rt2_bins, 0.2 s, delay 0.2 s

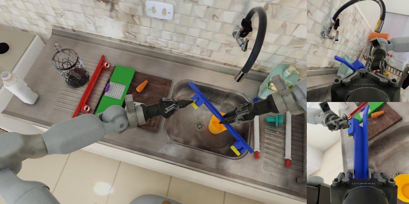R 500 -88 277, -29 72 -63, 79 -19 -58, 38. L 518 50 327, 47 -88 8, -82 -40 41, 0. Camera 173 102 1025, 40 11 -91, 27 -96 0

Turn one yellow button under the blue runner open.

0 128 128 128 128 128 128 255 129 126 122 128 128 128 254
